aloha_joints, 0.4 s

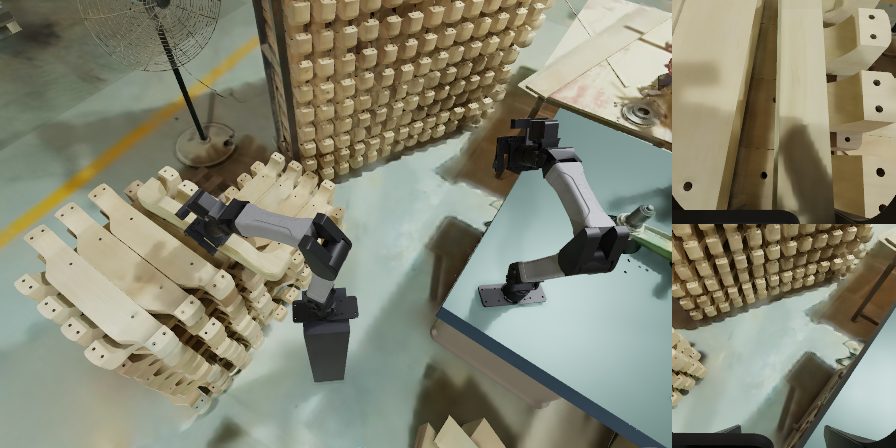R joints -1 71 71 -42 1 0, 332 -299 233, 74 -2 -67, -2 -100 1, 74. L joints 60 81 66 -36 2 3, 180 594 157, 36 53 -77, 83 -56 0, 63. Camera -394 301 1109, 54 -5 -84, -9 -100 1
[1.048, 1.412, 1.154, -0.622, 0.042, 0.049, 0.85, -0.017, 1.245, 1.242, -0.732, 0.013, -0.008, 1.00]

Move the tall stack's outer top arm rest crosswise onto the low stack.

[1.037, 1.578, 1.315, -0.545, 0.042, 0.037, 0.84, -0.017, 1.245, 1.242, -0.732, 0.013, -0.008, 1.00]
